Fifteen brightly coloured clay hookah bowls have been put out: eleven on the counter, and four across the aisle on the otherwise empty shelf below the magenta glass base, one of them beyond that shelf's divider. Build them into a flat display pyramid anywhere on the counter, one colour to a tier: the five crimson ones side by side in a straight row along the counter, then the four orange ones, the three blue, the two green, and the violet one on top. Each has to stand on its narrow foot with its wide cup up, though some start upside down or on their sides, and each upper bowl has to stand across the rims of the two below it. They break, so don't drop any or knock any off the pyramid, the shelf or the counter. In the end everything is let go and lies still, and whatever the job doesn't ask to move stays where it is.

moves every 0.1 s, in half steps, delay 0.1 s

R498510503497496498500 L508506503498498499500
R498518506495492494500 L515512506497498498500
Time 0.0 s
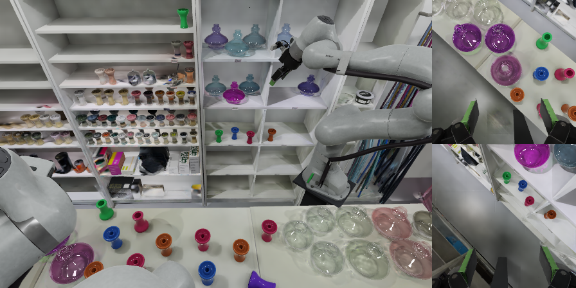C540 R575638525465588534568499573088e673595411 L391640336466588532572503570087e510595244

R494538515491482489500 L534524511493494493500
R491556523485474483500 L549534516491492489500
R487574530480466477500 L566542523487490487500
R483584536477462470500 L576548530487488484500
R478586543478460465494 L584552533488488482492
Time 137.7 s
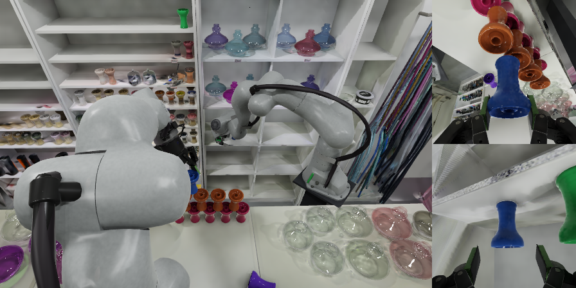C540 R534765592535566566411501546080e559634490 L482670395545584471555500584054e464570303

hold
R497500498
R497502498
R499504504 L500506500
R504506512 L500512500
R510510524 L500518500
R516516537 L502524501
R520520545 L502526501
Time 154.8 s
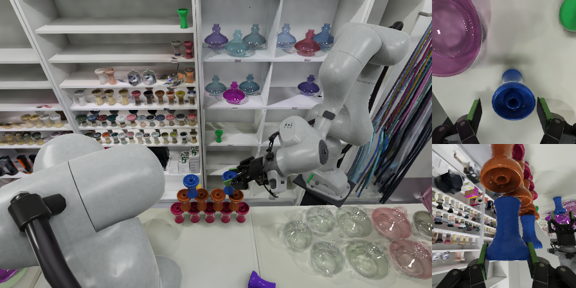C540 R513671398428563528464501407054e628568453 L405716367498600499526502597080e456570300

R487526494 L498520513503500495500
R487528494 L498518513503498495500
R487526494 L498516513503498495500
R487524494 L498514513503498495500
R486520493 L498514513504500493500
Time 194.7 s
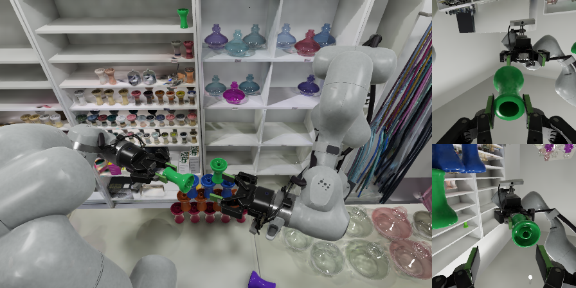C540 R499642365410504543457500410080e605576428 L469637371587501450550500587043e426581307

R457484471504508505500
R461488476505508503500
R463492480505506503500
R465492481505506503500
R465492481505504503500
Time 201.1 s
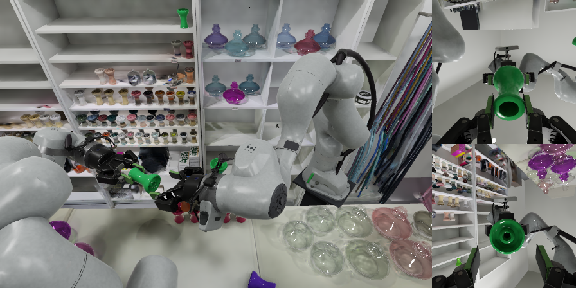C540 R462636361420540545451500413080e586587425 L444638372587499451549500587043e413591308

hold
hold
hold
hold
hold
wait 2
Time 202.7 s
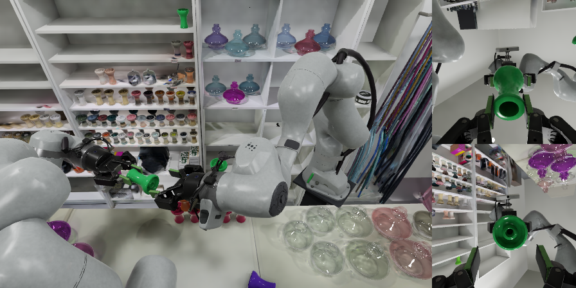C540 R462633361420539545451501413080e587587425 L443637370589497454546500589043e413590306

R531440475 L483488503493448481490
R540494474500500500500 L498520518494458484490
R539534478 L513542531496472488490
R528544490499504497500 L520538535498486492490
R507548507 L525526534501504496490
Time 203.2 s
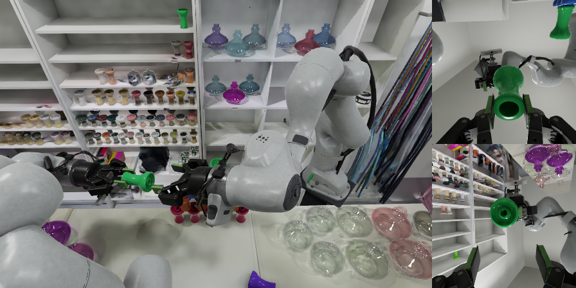C540 R466627357418538543454501411080e589585425 L440640370597490477523501597043e414587299

R492544516496506499500 L520512531503516499490
R485536514496506499500 L514506526503518499490
R478532514494504501500 L505498518503524502490
R474528509494504501500 L496492509504526505490
R475524505494502501500 L491488506503524502490
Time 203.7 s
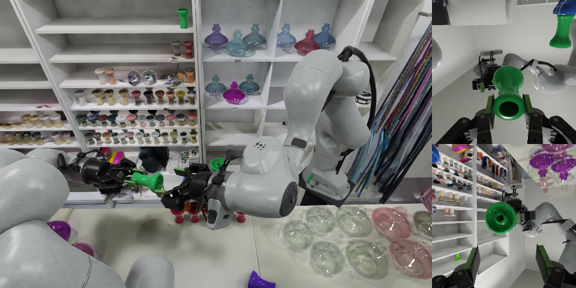C540 R466633360420539546452503412080e589585425 L445643373595493471529501596043e415587303

R476520500493502503500 L488482504502524501490
R478516497493500503500 L487480501502524501490
R480514494493500503500 L487482501500522500490
R481512492493500503500 L486482503500522500490
R484510492493500503500 L488482504500522500490
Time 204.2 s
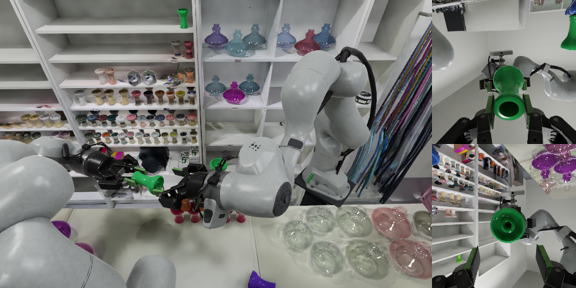C540 R464635362420539546451503413080e588586425 L446640371591499459540500591043e416587305

R485510490493500503500 L488484504498520499490e482524526
R485510490493500503500 L487484505498518499490e480524525
R485510490493500503500 L486490507497514498490
R484508492495500504500 L484494509497510498490
R486504493 L483496508497508498490
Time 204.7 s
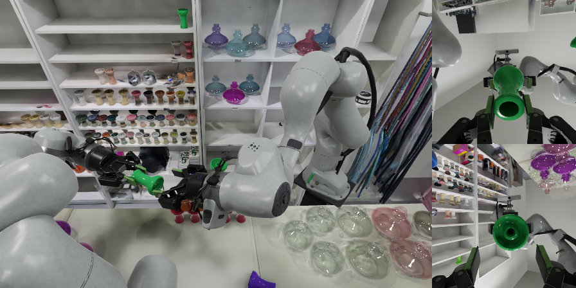C540 R464636362420540546451502413080e588586425 L447638370588501453547499588043e417587307

R489498495 L483496508496506495490
R493494496 L483496508496506495490
R497492498 L486498510496506495490
R499494497 L489502509498504496490
R501496498 L493502507
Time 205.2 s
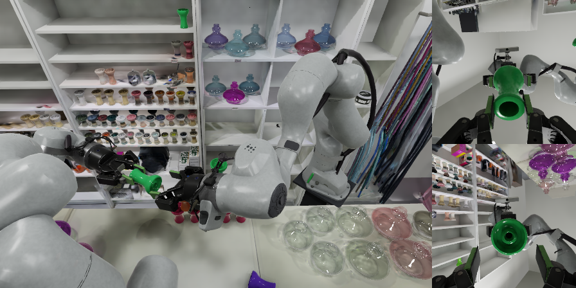C540 R462636361420540545451500413080e586587425 L445638371587500451549500587043e415588308

L496500502
R504500498
R504500498 L502498497
R504500498 L505498496
R504500498 L505498496
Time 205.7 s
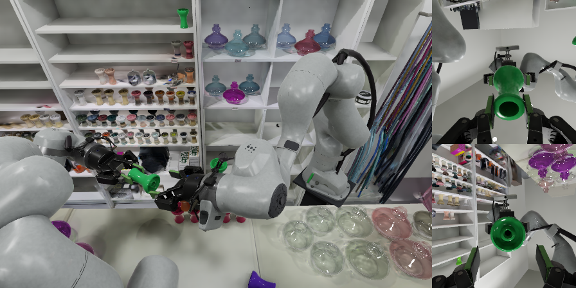C540 R462636361420539545451500413080e586587425 L444638372587498450550499587043e413591309

L505498496
L505498496
L505498496
L505498496
L505498496
L505500496
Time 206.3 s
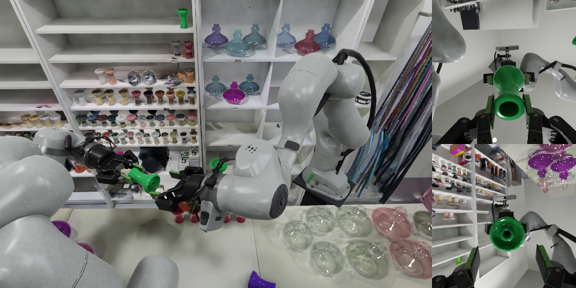C540 R462636361420539545451500413080e586587425 L444638372587499450550500587043e413591309

L505500496
L504502498
L502504497
hold
hold
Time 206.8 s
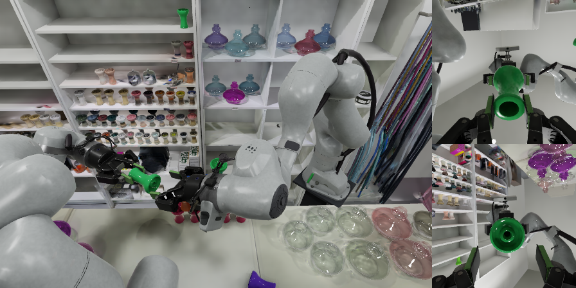C540 R462636361420539545451500413080e586587425 L444638371587499450550501587043e414590309

hold
hold
hold
L502500504
L502500504
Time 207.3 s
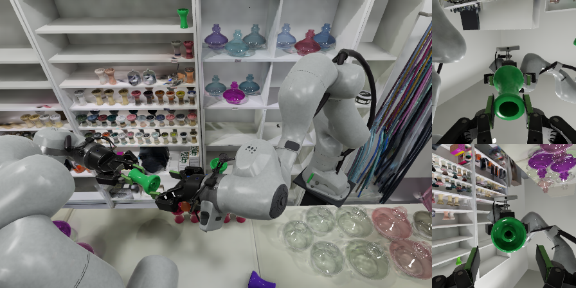C540 R462636361420539545451500413080e586587425 L444638371587499451549500587043e414590308

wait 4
R495504504
R488508507
R475516512
R460522516
R449526521
R442528521
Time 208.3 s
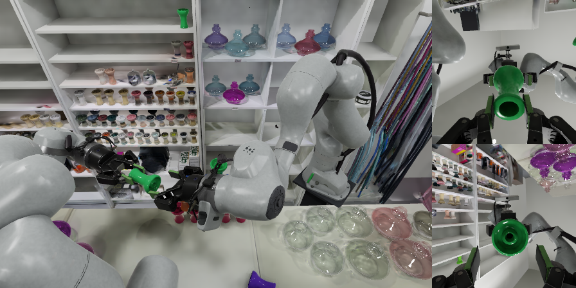C540 R460637363420538546450501413080e586588425 L444638371587499451549500587043e414590308

R447522515
R453516509
R464508500
R475504495
R480500491
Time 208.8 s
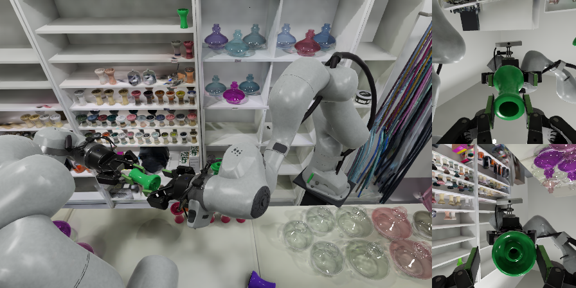C540 R455641367420538547449501414080e583590425 L444638371587499451549500587043e414590308

R482500490
R482500490
R482500490
R483502493498496499460
R488502497498498499460
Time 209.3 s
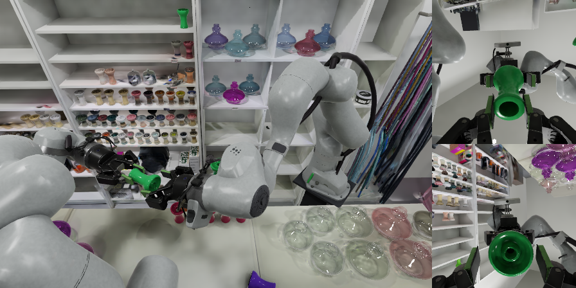C540 R454641366420538546450500413079e582590425 L444638371587499451549500587043e414590308

R493502500501498498460
R498500499501500498460
R500498500501500498460
R500498500501500498460
R500498500501500498460 L499500502500500500531
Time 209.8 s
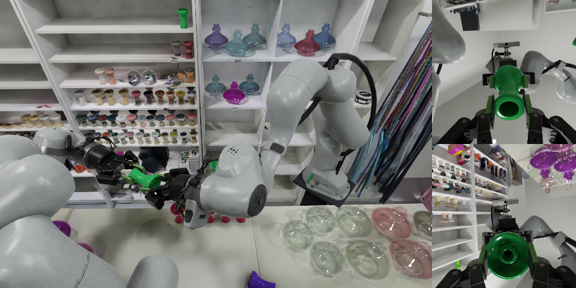C540 R453641366420539545451499413055e582590425 L444638371587499451549500587043e414590308

L499500502500500500531
L499500502500500500531
L499500502500500500523
R506498499 L495500504500500500511
R509496497 L492500504
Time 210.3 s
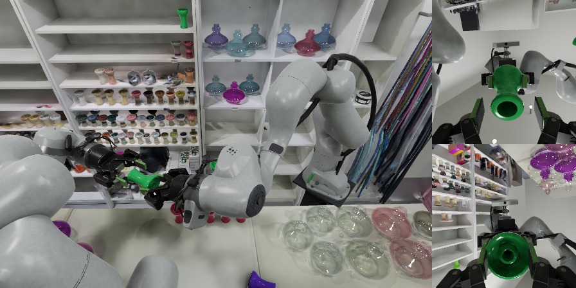C540 R452641366420539545451501413055e581591425 L444638371587499451549500587074e414590308

R524496490 L479500513
R536496483 L465502520
R546498485494500491490 L446502533
R556500492489500480490 L429504544497500498500
R566500516484500467490 L422504554495500497500
